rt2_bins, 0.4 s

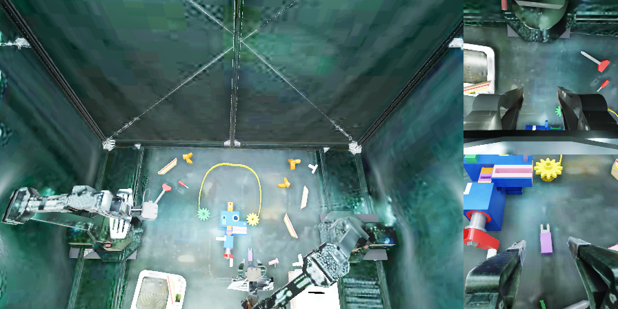R -112 -76 55, 85 -1 -52, 0 -100 2, 42. L 1 336 276, 1 -8 -100, 100 2 1, 40. Camera -226 20 1231, 44 -2 -90, 1 -100 2

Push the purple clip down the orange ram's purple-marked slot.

0 129 127 128 127 126 129 41 128 128 128 128 128 128 57
